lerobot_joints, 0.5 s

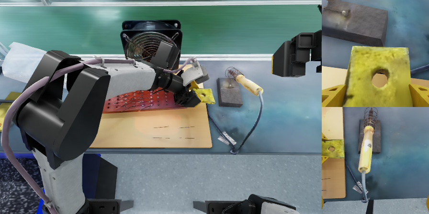R joints -13 77 98 -83 -5 -10, 275 -280 311, 49 -3 -87, -4 -100 1, 94. L joints -30 122 80 -11 46 33, 372 -121 71, 1 -83 -56, -98 -11 14, 54. Camera 51 -1 553, 48 2 -88, 1 -100 -1
{"right_j1.pos": -13.4, "right_j2.pos": 76.5, "right_j3.pos": 98.2, "right_j4.pos": -83.1, "right_j5.pos": -4.6, "right_j6.pos": -9.9, "right_grip.pos": 100, "left_j1.pos": -30.1, "left_j2.pos": 121.7, "left_j3.pos": 79.7, "left_j4.pos": -10.6, "left_j5.pos": 45.6, "left_j6.pos": 33.4, "left_grip.pos": 57}

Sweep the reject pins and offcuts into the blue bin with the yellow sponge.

{"right_j1.pos": -13.4, "right_j2.pos": 76.5, "right_j3.pos": 98.2, "right_j4.pos": -83.1, "right_j5.pos": -4.6, "right_j6.pos": -9.9, "right_grip.pos": 100, "left_j1.pos": -18.4, "left_j2.pos": 89.1, "left_j3.pos": 68.8, "left_j4.pos": -34.5, "left_j5.pos": 26.6, "left_j6.pos": 26.1, "left_grip.pos": 14}
